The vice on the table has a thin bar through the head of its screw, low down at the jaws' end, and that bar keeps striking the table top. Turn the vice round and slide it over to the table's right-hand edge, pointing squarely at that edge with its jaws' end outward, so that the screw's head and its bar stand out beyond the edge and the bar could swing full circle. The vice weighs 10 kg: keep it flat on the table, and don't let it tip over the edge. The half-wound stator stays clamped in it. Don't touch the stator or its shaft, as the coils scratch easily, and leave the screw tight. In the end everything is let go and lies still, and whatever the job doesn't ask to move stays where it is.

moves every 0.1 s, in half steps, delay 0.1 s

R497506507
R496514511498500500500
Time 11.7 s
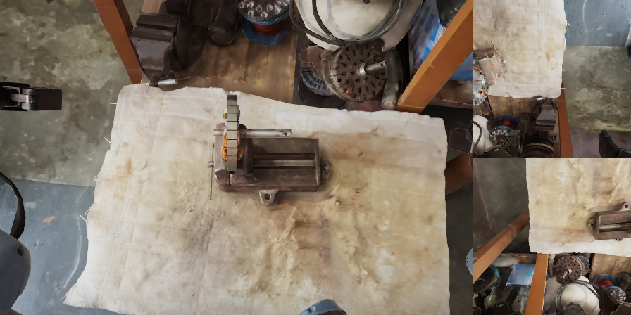C567 R583648320508586550401503512087 L421649338508586550401502511087

R489532527494500499500
R486550542490498500500
R477572561484498499500
R470590575480498500500
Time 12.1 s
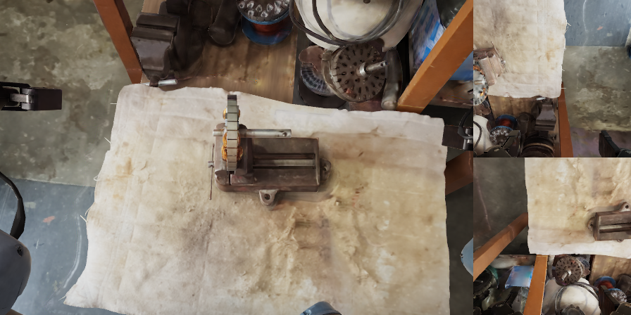C567 R581651322508587548401503511087 L421649338508586550401502511087

R463612593476496501500
R457628604473496499500
R451644616471496499500
R447658623469496498500
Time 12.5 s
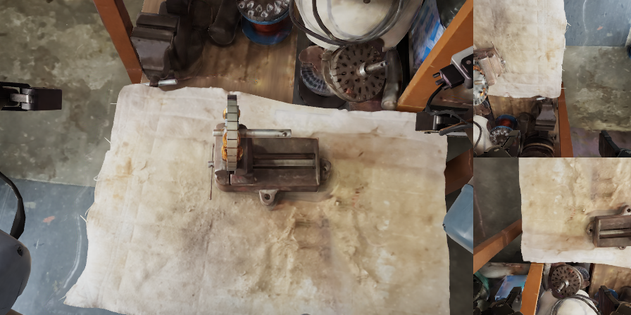C567 R578663333507591540401504510087 L421649338508586550401502511087

R441670628465496499500
R437678628465494499500
R436684629463494499500
R435688627463494499500
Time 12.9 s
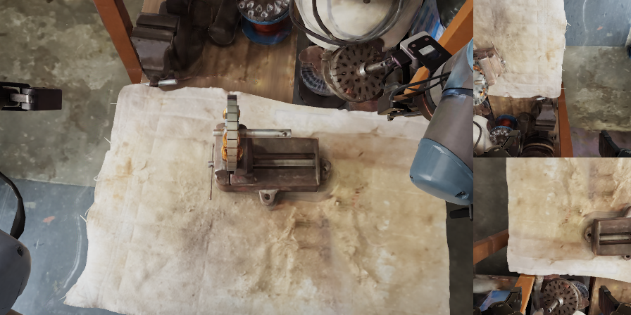C567 R571683348507596527400505507087 L421649338508586550401502511087

R434692621463494499500
R435692615463496499500
R436690602465496499500
R436686592467496498500
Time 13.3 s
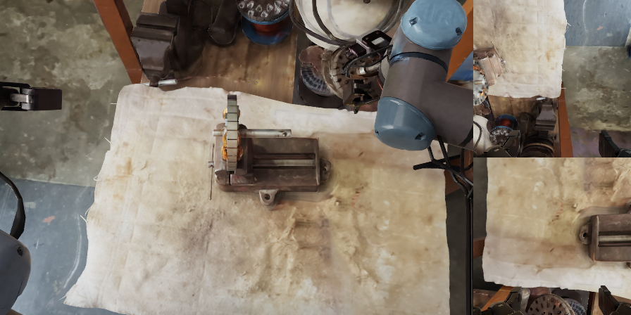C567 R564705362506599512400506504087 L421649338508586550401502511087

R441674575469496498500
R445664562471496499500
R452646546475496499500
R458630533478496500500
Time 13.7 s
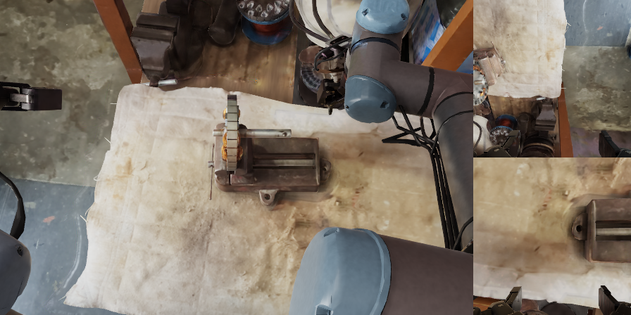C567 R557726372507600499400507501087 L421649338508586550401502511087

R465602521484498499500
R474578513488498500500
R483550507492498500500
R491530504
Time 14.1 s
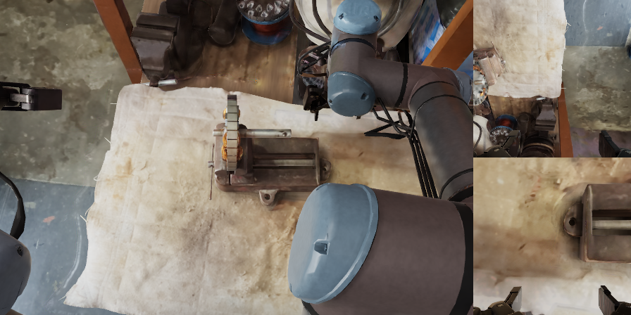C567 R552740375507599491400507500087 L421649338508586550401502511087

R494516503
R498508500
R498504500
hold
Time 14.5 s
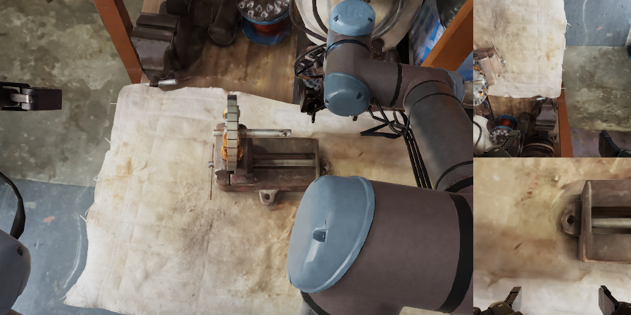C567 R551742375507599490400507499087 L421649338508586550401502511087

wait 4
R500506500
R500512500502502502500
R500528498505502503500
R499542494509502506500
R500556490512502508500
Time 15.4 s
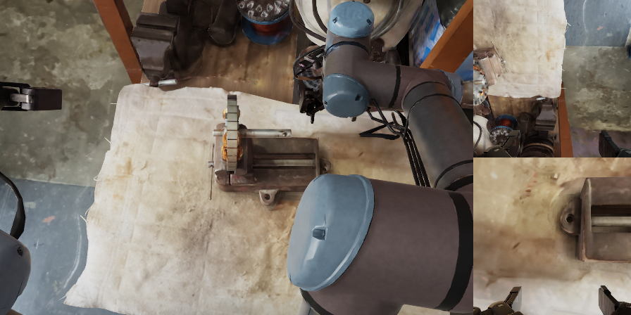C567 R551744376507599490400507499087 L421649338508586550401502511087

R499566486512500510500
R500566480512500510500
R499566476512500510500
R499552474512500508500
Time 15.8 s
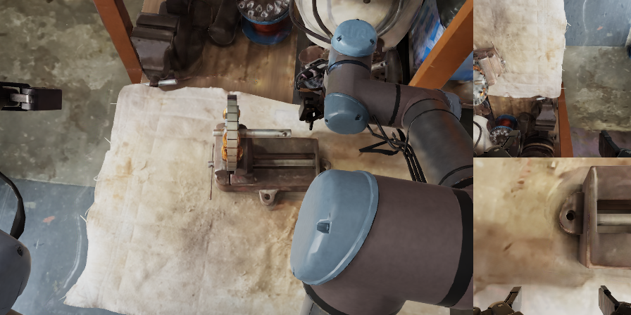C567 R551752374503600496400503500087 L421649338508586550401502511087

R499540474509502506500
R500526480507502503500
R501514485
R500504492
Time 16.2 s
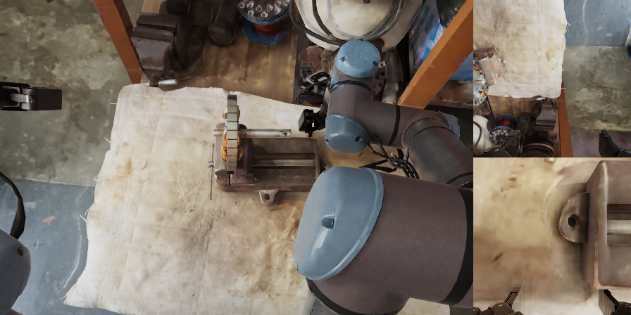C567 R551757371501600499400501501087 L421649338508586550401502511087

R501500496
hold
hold
hold
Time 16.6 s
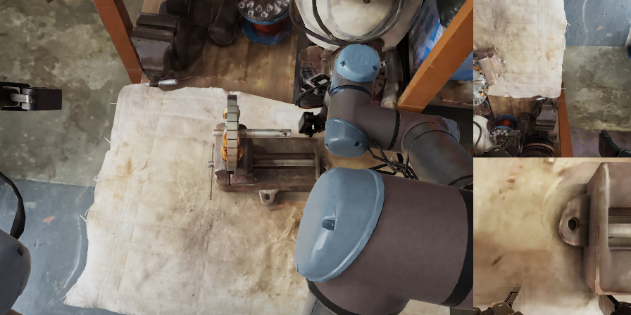C567 R551757371501600500400501501087 L421649338508586550401502511087

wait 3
R499500496
R499500494498498500500
R500498488498500500500
R503496483498502500500
R504496477500506500500
R505496473500510500500
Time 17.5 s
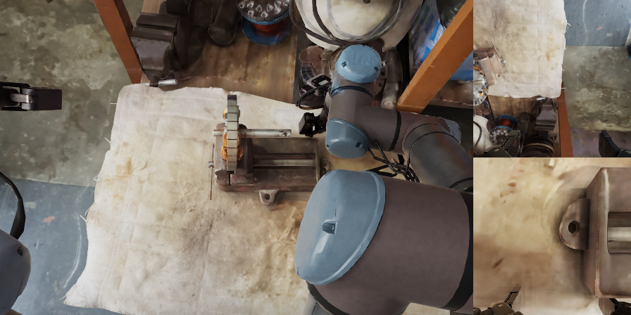C567 R551756370500600500400500501087 L421649338508586550401502511087

R505498464500514500500
R506500458500516500500
R505502452500518500500
R505502450498520500500
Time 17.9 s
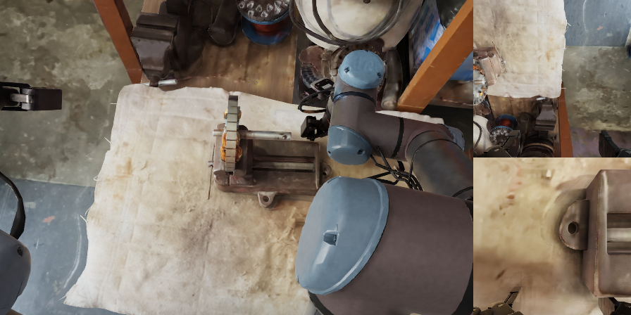C567 R552756366501600500400500506087 L421649338508586550401502511087

R504502448498520500500
R504502448498520500500
R504502448498520500500
R504502448500520500500
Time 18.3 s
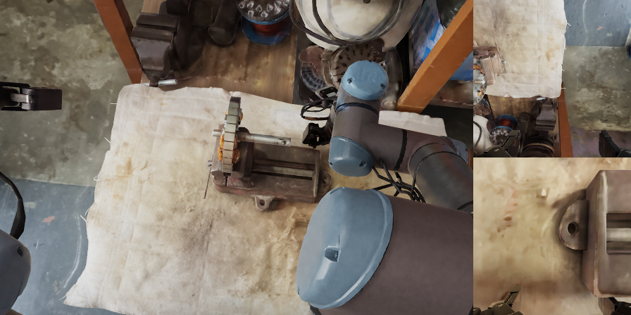C567 R552756361500600500401500515087 L421649338508586550401502511087

R502502447500520500500
R500502447500520500500
R498502447498520500500
R498504447498520500500
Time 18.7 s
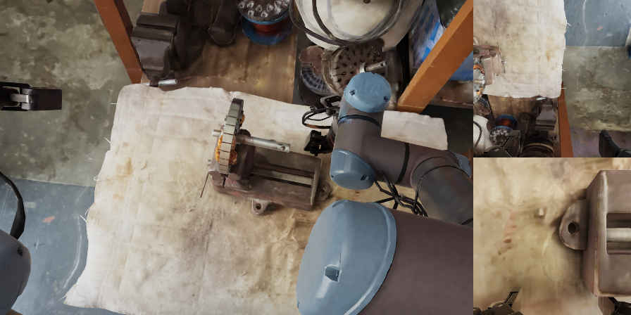C567 R553756355501600501403500523087 L421649338508586550401502511087

R498504447498520500500
R496504448498520500500
R494502448498520500500
R492502449498520500500
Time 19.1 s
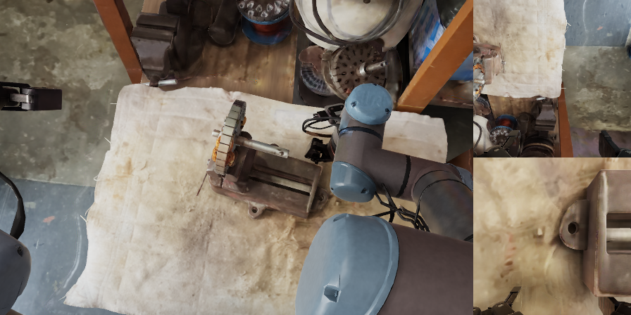C567 R553756349500600500405500531087 L421649338508586550401502511087

R492502447500520500500
R490502447500520500500
R490502447500520500500
R490502447500520500500
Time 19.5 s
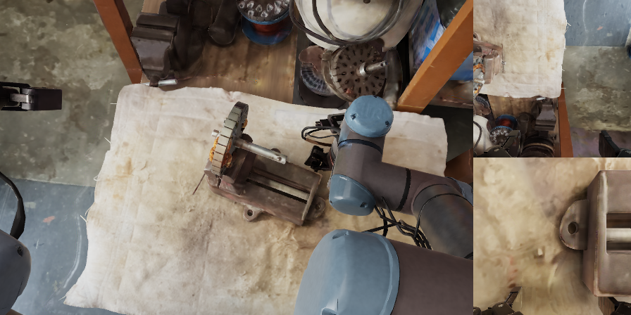C567 R552756343501600500408500539087 L421649338508586550401502511087

R490502449498520500500
R488502449498520500500
R486502450498520500500
R484502450498520500500
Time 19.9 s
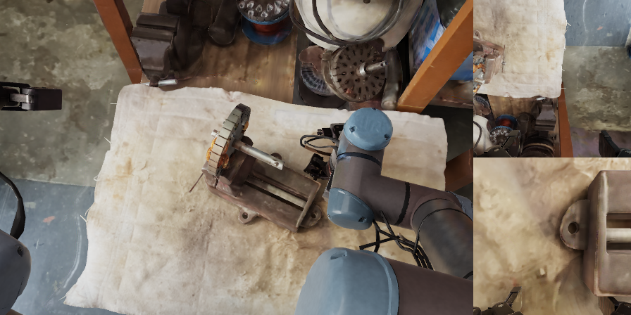C567 R551755337501600500412500547087 L421649338508586550401502511087

R482502451498520500500
R482502449498520500500
R480502449500520500500
R480502451500518502500
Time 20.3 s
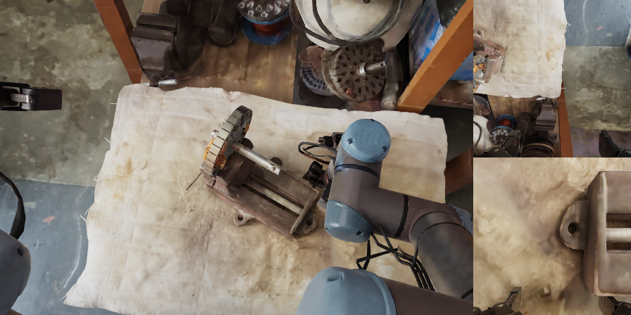C567 R549755332501600500416500555087 L421649338508586550401502511087

R478502451500518502500
R477502454500520502500
R476502452498520500500
R474502452498520500500
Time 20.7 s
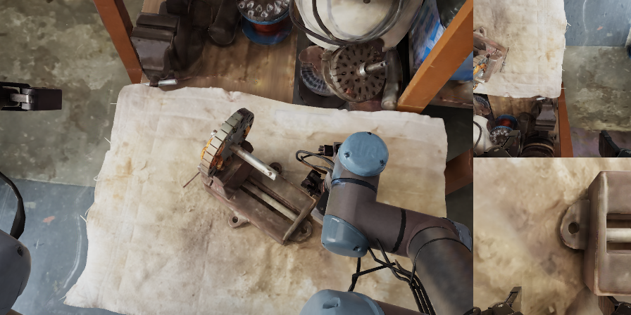C567 R547755326500600501422500562087 L421649338508586550401502511087

R474502452498520500500
R474502452498520500500
R475504454498520500500
R473502454498520500500
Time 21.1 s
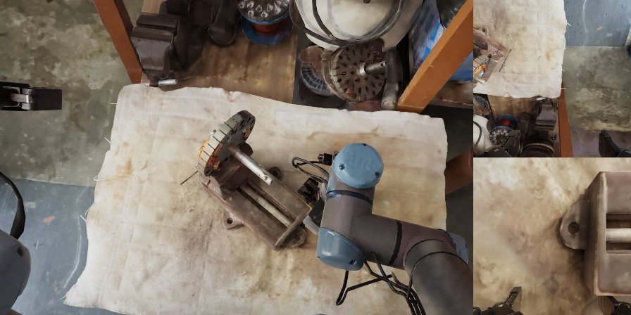C567 R544755320500600500427500569087 L421649338508586550401502511087

R471502455500520500500
R469502455500520500500
R467502456500520500500
R467502458500520500500
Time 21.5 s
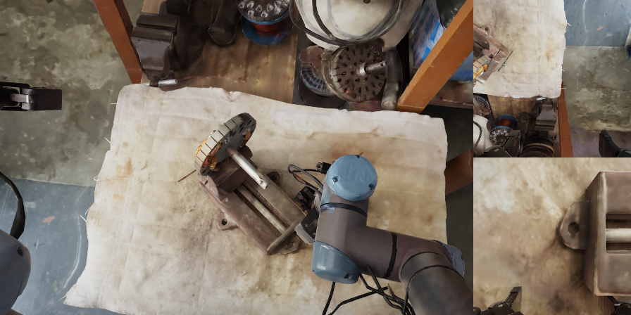C567 R541755316500600500433500574087 L421649338508586550401502511087

R467502458498518500500
R470502459498518500500
R468502459498518500500
R466502460498518500500
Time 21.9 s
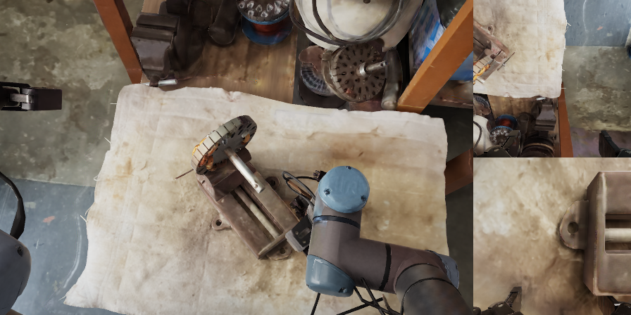C567 R538755311500600500440500580087 L421649338508586550401502511087

R464502460498520500500
R462502461498520500500
R462502461500520500500
R462502461500520502500
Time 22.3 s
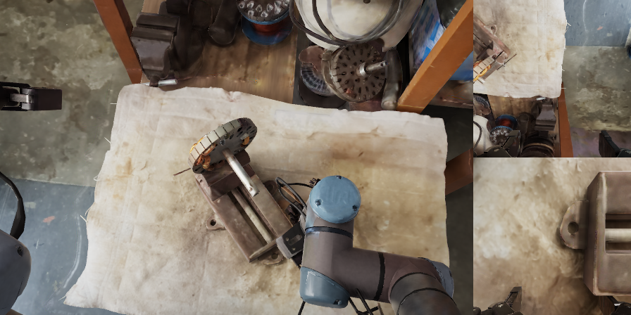C567 R534755307501600500446500584087 L421649338508586550401502511087

R462502463500520502500
R462502465500520502500
R461502465498520500500
R459502467498520500500
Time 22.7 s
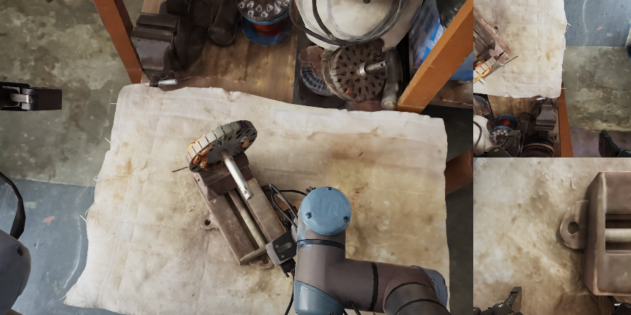C567 R530755303500600501454500589087 L421649338508586550401502511087

R457502468498520500500
R457502468498520500500
R457502468500520500500
R457502468500518500500
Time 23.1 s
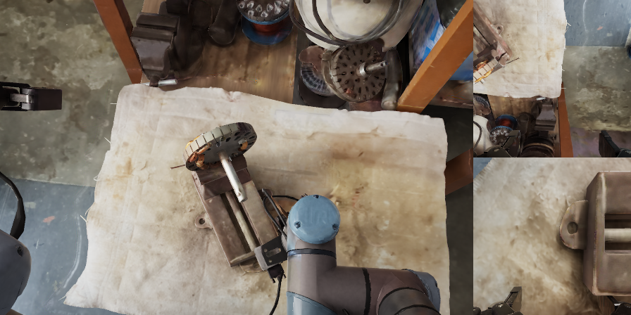C567 R525755299500600500462500592087 L421649338508586550401502511087

R457500470500518500500
R456500472500518500500
R456500474500520500500
R454500474498520500500
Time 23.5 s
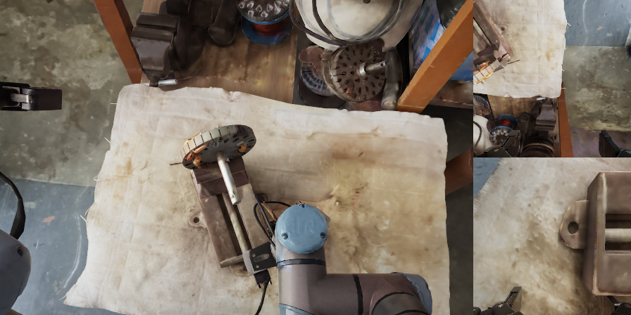C567 R520755296501600500470500595087 L421649338508586550401502511087

R454502474498520500500
R454502474498520502500
R455500476500518502500
R453500479500518502500
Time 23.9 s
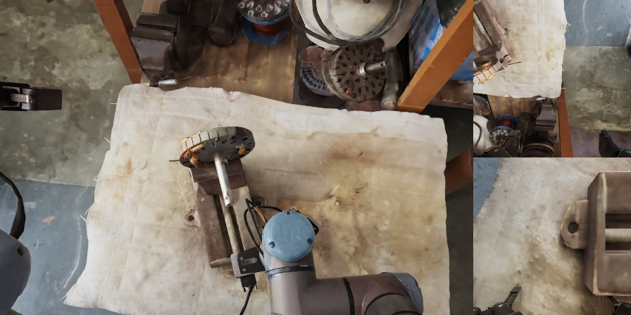C567 R515755293500600500479500598087 L421649338508586550401502511087

R453500479500518500500
R451500481500520500500
R452500483500520500500
R450500483500520500500
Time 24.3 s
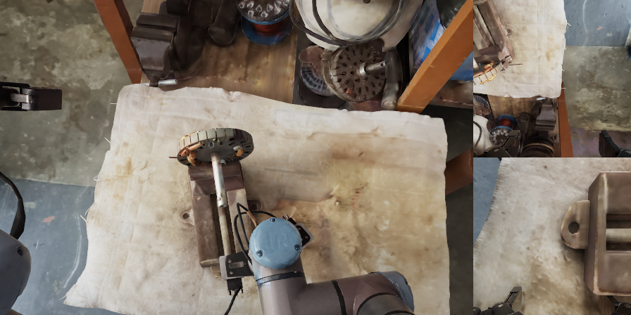C567 R510755290500600500486500599087 L421649338508586550401502511087

R450500485500520500500
R452500485500520500500
R451500487500520500500
R451498489500520500500
